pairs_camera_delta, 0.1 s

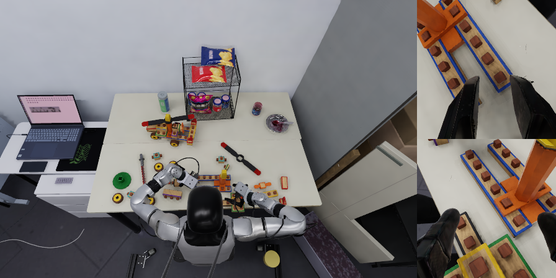R 114 264 1111, -73 -4 69, 48 -74 47, 69. L -63 233 1137, 60 52 60, -52 83 -20, 28. Camera 1169, 2 -53 -85

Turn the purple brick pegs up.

R: position x=+0 y=+0 z=+0 grip=+1 | L: position x=-20 y=+7 z=-5 rotation rx=+6.4 ry=+0.1 rz=+10.2 grip=-1
